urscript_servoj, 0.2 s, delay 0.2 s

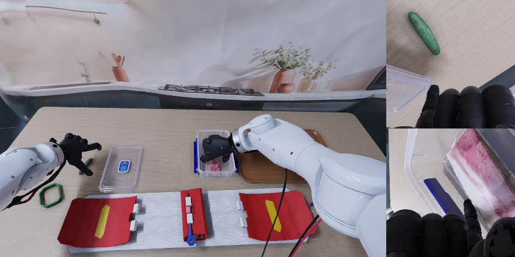R joints -28 -73 3 -28 -116 -16 -58, 587 -92 29, 25 -7 -96, -13 -99 4, 65, tips -21 -117 209, -17 -196 199, -10 -146 111, 0 -145 100, 18 -139 91. L joints 59 -36 -44 -68 59 -13 -3, 545 394 49, 3 -26 -97, 100 -3 4, 89, tips -24 90 211, -14 202 208, -2 137 116, 12 137 103, 26 136 94. Camera 84 -9 698, 69 0 -72, -1 -100 0
servoj([-0.4972, -1.2819, 0.0494, -0.4811, -2.0205, -0.2788, -1.0096]) # right
rq_move(78) # right
set_thumb([-0.021, -0.117, 0.209]) # right
set_index([-0.017, -0.196, 0.199]) # right
set_middle([-0.010, -0.146, 0.111]) # right
set_ring([0.000, -0.145, 0.100]) # right
set_little([0.018, -0.139, 0.091]) # right
servoj([1.0381, -0.6344, -0.7618, -1.1829, 1.0350, -0.2182, -0.0492]) # left
rq_move(22) # left
set_thumb([-0.024, 0.090, 0.211]) # left
set_index([-0.014, 0.202, 0.208]) # left
set_middle([-0.002, 0.137, 0.116]) # left
set_ring([0.012, 0.137, 0.103]) # left
set_little([0.026, 0.136, 0.094]) # left

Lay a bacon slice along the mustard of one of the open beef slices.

servoj([-0.4982, -1.2764, 0.0499, -0.4954, -2.0196, -0.2813, -1.0042]) # right
rq_move(89) # right
set_thumb([-0.020, -0.117, 0.209]) # right
